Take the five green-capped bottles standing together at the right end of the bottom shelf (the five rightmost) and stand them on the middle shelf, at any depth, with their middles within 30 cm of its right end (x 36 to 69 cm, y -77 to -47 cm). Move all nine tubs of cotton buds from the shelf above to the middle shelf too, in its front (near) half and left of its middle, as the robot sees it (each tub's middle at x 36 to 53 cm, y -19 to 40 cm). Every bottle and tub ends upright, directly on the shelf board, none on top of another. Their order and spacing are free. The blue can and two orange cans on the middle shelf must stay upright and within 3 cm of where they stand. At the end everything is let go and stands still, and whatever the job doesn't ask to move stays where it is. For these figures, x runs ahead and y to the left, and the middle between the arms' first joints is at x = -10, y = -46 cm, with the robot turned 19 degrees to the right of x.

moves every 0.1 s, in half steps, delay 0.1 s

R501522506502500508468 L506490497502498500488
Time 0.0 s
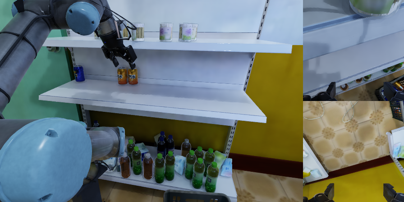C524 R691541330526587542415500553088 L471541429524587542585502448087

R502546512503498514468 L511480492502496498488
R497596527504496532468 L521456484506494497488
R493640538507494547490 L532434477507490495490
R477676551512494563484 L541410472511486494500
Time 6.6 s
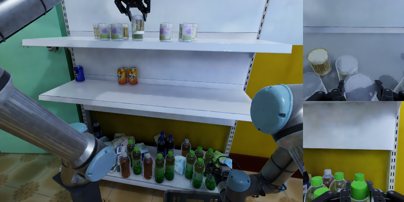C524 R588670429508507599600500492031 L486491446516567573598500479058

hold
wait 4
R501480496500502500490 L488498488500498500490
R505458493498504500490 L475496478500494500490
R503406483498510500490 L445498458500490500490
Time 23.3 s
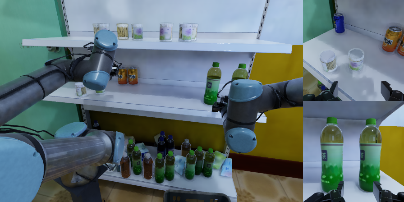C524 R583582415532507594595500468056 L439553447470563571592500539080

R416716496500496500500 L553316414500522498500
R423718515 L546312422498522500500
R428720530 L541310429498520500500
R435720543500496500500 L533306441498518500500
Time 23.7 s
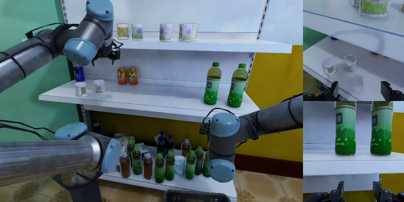C524 R573608415531507595595500469056 L445531437477564573595500530079

R440716557 L527302448498516498500
R445718562 L519304472498508498500
R448718567500496500500 L515308491496502499500
R450716567 L510328529496492499500
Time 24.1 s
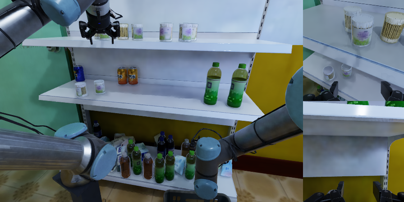C524 R566634423530507595596500470056 L448508432481565574597500525079

R451716564500494500500 L506348560496482499500
R454700556500494500500 L504384585496474499500
R458684545500494500500 L503412601498470498500
R464650534 L502442595498472498500
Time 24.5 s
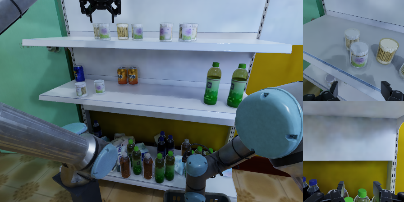C524 R560659430528507596596501472056 L449491439476566571595500532079

R470622522500496500500 L500460586498474498500
R480582514 L499476559500482498500
R487550507 L499486537500488500500
R493526503 L498492519500492500500
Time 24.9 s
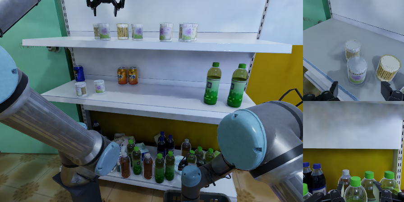C524 R557673433526507596596501474056 L450487449469567568591500541079

R494512501 L497494507
R496506501 L498496500
L498496498
L498496498
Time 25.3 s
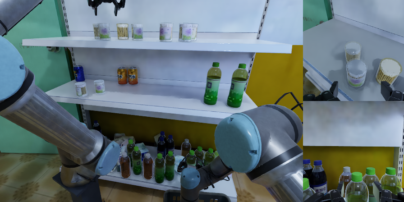C524 R557675433526507596597501474056 L450486450468567567590500543079

hold
hold
hold
hold
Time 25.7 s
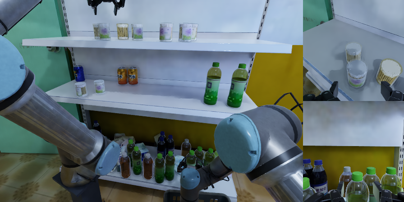C524 R556675433526507596597501474056 L449486450468567567590500543079

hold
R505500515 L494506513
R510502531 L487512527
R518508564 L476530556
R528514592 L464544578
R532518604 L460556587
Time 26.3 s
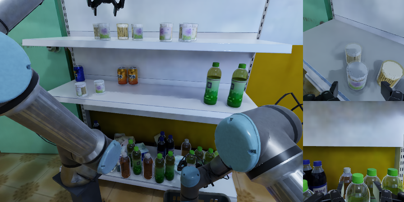C524 R558675438526507596597501474056 L448488454468567567590500543079

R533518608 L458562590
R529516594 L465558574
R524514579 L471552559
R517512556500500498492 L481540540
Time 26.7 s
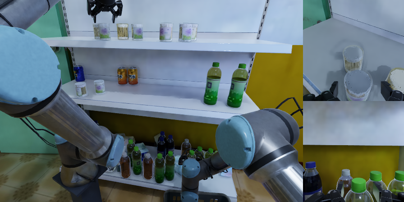C524 R561676450526507596597501474056 L443495464468567567590500543079

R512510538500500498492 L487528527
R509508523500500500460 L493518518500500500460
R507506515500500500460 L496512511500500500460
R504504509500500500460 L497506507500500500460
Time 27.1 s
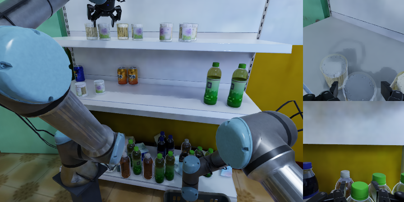C524 R562677454526507596597500474048 L442498467468567567590500543078

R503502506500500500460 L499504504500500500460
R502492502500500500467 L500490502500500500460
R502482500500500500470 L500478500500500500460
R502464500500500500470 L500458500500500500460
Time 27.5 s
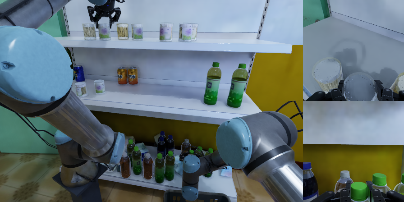C524 R562677455526507596597500474031 L441498468468567567590500543058

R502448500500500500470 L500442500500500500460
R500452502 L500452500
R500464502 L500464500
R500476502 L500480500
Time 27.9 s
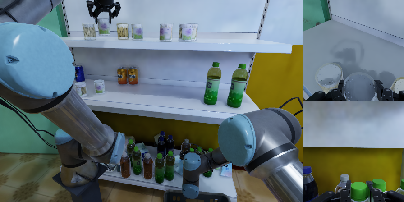C524 R563672455526507596597500474031 L441492468468567567590500543058

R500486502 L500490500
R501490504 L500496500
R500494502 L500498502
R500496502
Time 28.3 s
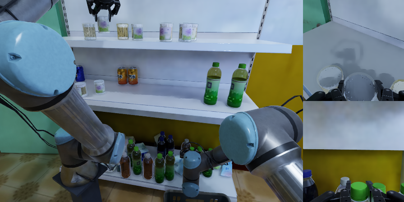C524 R563671455526507596597500474031 L441491467468567567590500543058

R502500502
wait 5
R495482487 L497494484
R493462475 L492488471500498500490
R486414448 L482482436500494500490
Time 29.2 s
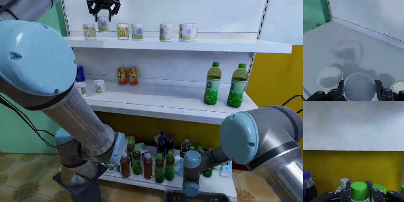C524 R563670454526507596597500474031 L441490467468567567590501543058

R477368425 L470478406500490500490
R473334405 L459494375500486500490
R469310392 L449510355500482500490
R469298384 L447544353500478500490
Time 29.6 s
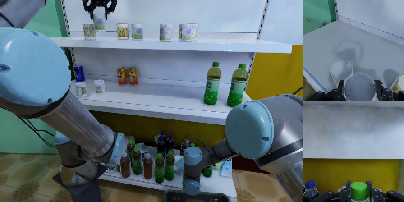C524 R560654446526507596597500474031 L438488456465567566588500547058

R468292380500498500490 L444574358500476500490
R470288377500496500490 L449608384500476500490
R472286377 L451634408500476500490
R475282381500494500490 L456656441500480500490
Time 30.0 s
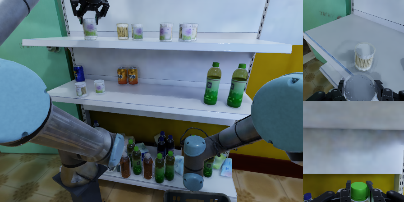C524 R556629432525507597597500475031 L431498440459567562583500555058

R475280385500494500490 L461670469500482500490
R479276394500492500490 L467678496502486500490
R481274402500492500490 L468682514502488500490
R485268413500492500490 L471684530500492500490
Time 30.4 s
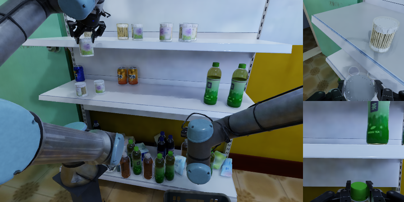C524 R553599418522507597598500478031 L426521437454567558579500561058

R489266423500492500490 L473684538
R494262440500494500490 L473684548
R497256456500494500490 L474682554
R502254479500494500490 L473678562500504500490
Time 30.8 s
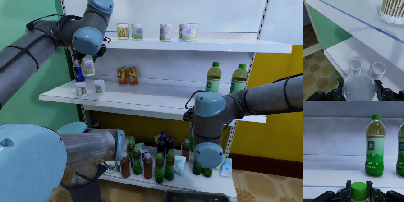C524 R552575411519507598598500481031 L424540442453567557578500563058

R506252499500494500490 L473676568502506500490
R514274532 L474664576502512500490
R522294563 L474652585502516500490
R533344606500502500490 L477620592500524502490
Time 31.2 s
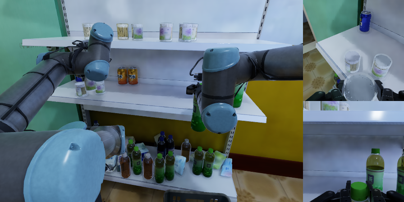C524 R553547412517507598599500483031 L420561450455567559580500560058

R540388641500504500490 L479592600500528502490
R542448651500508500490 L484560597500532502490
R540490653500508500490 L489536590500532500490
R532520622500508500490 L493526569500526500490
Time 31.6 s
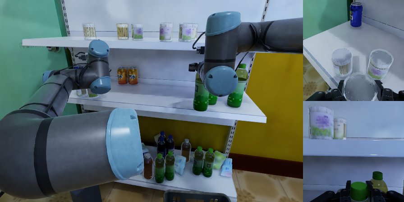C524 R557535428519507598598500481031 L418571462462567564586500551058

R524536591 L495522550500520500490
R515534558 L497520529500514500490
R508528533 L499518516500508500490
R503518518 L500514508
